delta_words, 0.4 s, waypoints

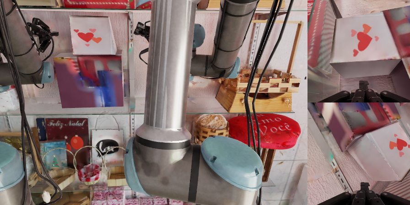R -69 70 958, -67 2 74, -66 -48 -58, 0. L -403 78 921, 44 -4 90, -9 99 9, 1. Camera 421, 1 38 93, 100 -1 0

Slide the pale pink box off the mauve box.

R left 22 down 2 away 12 tipaway 1 ccw 1 tipleft 1 L down 2 away 13 tipnear 2 tipright 3 close 1
